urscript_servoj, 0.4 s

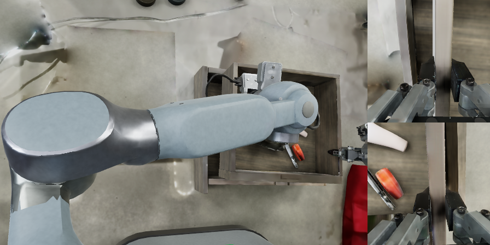R joints 10 3 -80 116 120 -37 44, 277 -413 231, 6 -7 -100, -8 -99 7, 14. L joints 3 -78 63 -86 -135 12 -72, 424 -98 207, 20 -9 -98, -7 -99 7, 14. Camera 296 195 871, 11 -22 -97, -2 -98 21
servoj([0.1675, 0.0457, -1.4038, 2.0196, 2.0998, -0.6429, 0.7644]) # right
rq_move(220) # right
servoj([0.0444, -1.3611, 1.0994, -1.5016, -2.3625, 0.2095, -1.2572]) # left
rq_move(220) # left

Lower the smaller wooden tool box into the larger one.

servoj([0.1428, 0.0882, -1.4244, 1.9875, 2.0777, -0.6116, 0.7527]) # right
rq_move(255) # right
servoj([0.0535, -1.3646, 1.1328, -1.4748, -2.3496, 0.2000, -1.2137]) # left
rq_move(255) # left
